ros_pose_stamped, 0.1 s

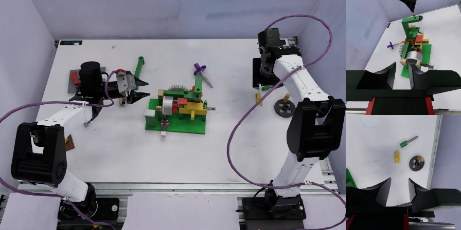R 410 -319 147, 40 -24 -89, -12 -97 21, 48. L 371 114 193, 27 -95 -17, -92 -20 -32, 34. Camera -155 3 955, 48 2 -88, 0 -100 -2
right_pose: {position: {x: 0.4104, y: -0.3191, z: 0.1474}, orientation: {x: 0.970, y: -0.039, z: 0.210, w: 0.116}}
right_gripper: {position: 0.0485}
left_pose: {position: {x: 0.3710, y: 0.1137, z: 0.1928}, orientation: {x: 0.525, y: -0.558, z: 0.570, w: 0.298}}
left_gripper: {position: 0.0345}

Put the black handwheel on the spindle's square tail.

right_pose: {position: {x: 0.4117, y: -0.3466, z: 0.1279}, orientation: {x: 0.981, y: -0.029, z: 0.176, w: 0.075}}
right_gripper: {position: 0.0486}
left_pose: {position: {x: 0.3711, y: 0.1135, z: 0.1929}, orientation: {x: 0.525, y: -0.558, z: 0.570, w: 0.298}}
left_gripper: {position: 0.0349}
